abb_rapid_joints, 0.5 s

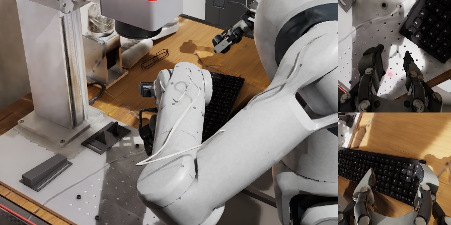R joints -120 -72 140 -115 -17 -33 68, 264 -424 122, 69 38 -62, 13 -90 -41, 69. L joints 31 -58 -6 -115 46 18 -69, 332 11 94, 31 -27 -91, -87 -46 -16, 32. Camera 80 934 921, 19 -77 -61, -97 -24 0
T_ROB_R: MoveAbsJ [-119.8,-72.1,140.3,-114.5,-17.1,-33.3,67.8], vmax, fine, tool0;
T_ROB_R: g_MoveTo 68.9;
T_ROB_L: MoveAbsJ [30.7,-58.0,-6.4,-114.8,46.1,17.7,-68.8], vmax, fine, tool0;
T_ROB_L: g_MoveTo 32.5;

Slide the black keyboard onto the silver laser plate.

T_ROB_R: MoveAbsJ [-124.0,-66.4,140.5,-102.1,-7.6,-35.6,68.1], vmax, fine, tool0;
T_ROB_R: g_MoveTo 49.9;
T_ROB_L: MoveAbsJ [29.6,-46.5,3.6,-126.7,62.6,10.1,-61.9], vmax, fine, tool0;
T_ROB_L: g_MoveTo 49.4;
